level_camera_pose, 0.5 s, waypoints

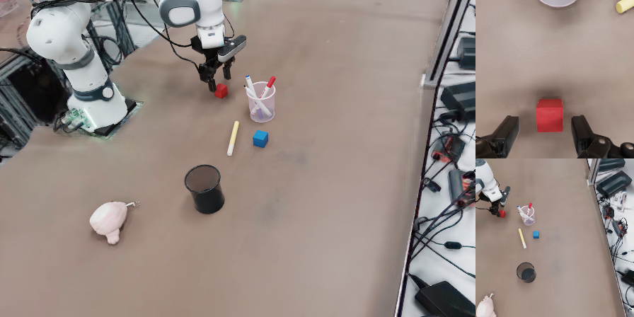R -142 701 993, -2 100 2, -61 0 -79, 61. Camera 744, -9 74 67, 99 12 0
R465675498498600502439500421061

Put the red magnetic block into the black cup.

R464677497499600500439500421060
